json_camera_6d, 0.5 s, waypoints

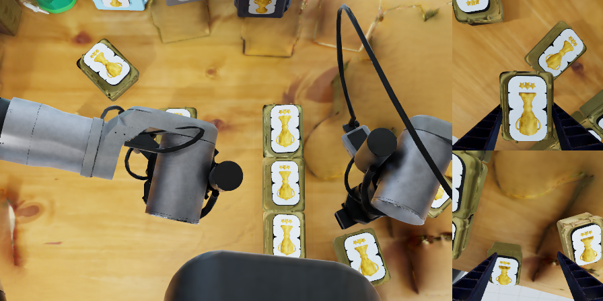R 240 88 1051, 0 19 98, 90 -43 8, 91. L -74 44 1047, -11 5 99, 70 -70 11, 66. Camera 1130, 0 -19 -98
{"right": {"position": [0.240, 0.088, 1.051], "rotation": [-0.435, -0.885, 0.168, 0.900, -0.427, 0.083], "gripper": 0.091}, "left": {"position": [-0.074, 0.044, 1.047], "rotation": [-0.705, -0.708, -0.047, 0.700, -0.705, 0.113], "gripper": 0.066}}

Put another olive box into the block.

{"right": {"position": [0.332, 0.055, 1.058], "rotation": [-0.650, -0.747, 0.141, 0.760, -0.639, 0.118], "gripper": 0.092}, "left": {"position": [0.000, -0.032, 1.068], "rotation": [-0.046, -0.988, -0.145, 0.999, -0.046, -0.003], "gripper": 0.052}}
